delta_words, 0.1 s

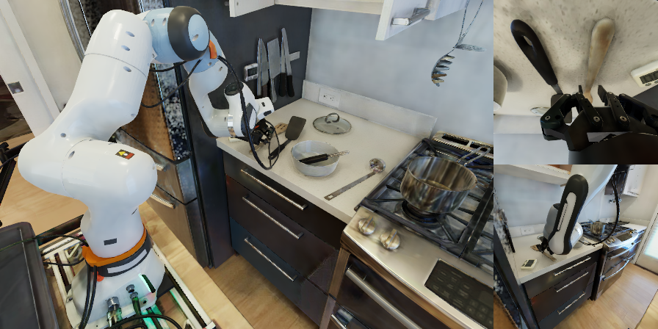R 65 622 1042, 34 82 46, -81 1 58, 40. Camera 652, -2 60 80, 100 3 0

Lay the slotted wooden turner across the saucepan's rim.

R right 2 down 18 away 7 tipaway 1 close 1
